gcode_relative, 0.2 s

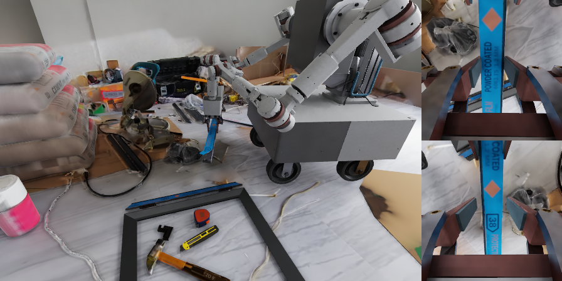R 460 -58 268, 3 20 -98, 98 -18 -1, 53. L 475 29 254, -5 -23 -97, -98 17 1, 38. Camera 551 992 733, -6 -87 -49, -100 6 0

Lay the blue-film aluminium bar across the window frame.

T1 G91 G1 X0.1 Y0.2 Z8.6 A0.0 B0.0 C0.0 S54.8
T2 G91 G1 X-0.2 Y-0.3 Z0.3 A0.0 B0.0 C0.0 S0.0
